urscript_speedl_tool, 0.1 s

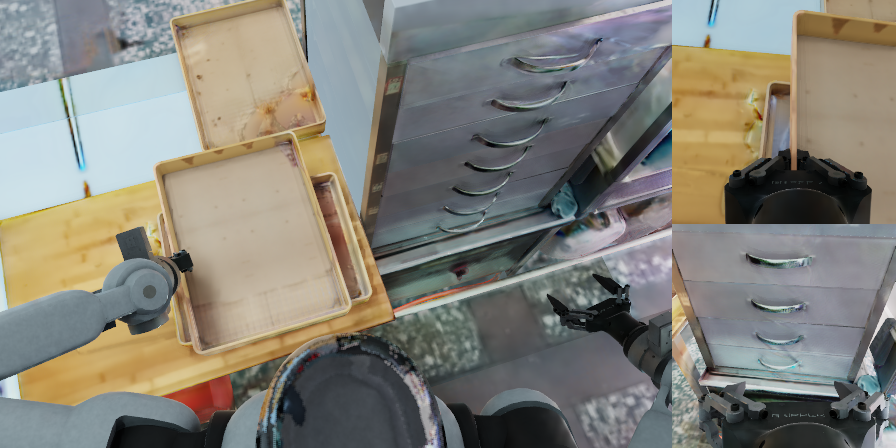R 465 1084 307, -33 59 73, 92 2 40, 102. L -299 1080 357, -6 88 48, 95 -10 31, 7. Camera 1232, 1 93 37, 100 -1 0

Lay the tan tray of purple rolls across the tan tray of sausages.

speedl(in_tool([0.000, 0.000, 0.000, 0.00, 0.00, 0.00]), a=5) # right
rq_move(0) # right
speedl(in_tool([-0.061, 0.026, 0.054, -0.03, 0.02, 0.00]), a=5) # left
rq_move(255) # left
